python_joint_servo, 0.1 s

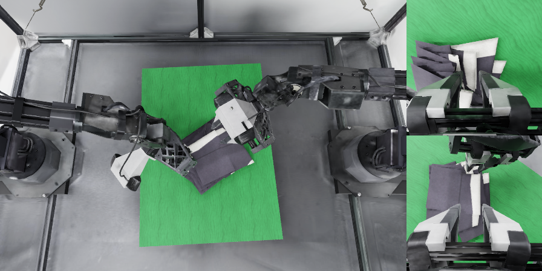R joints -12 -8 24 23 43 -61, 28 -44 209, -18 57 -81, 83 53 19, 31. L joints 1 4 21 -3 47 139, -5 49 124, -4 -31 -95, 72 65 -24, 23. Camera -156 -7 799, 29 0 -96, 0 -100 0
right.servo_j([-0.204, -0.133, 0.424, 0.409, 0.748, -1.066])
right.gripper.move(0.031)
left.servo_j([0.012, 0.071, 0.364, -0.057, 0.821, 2.433])
left.gripper.move(0.023)

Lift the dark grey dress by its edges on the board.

right.servo_j([-0.276, -0.072, 0.375, 0.554, 0.815, -1.171])
left.servo_j([0.017, 0.059, 0.368, -0.048, 0.820, 2.429])
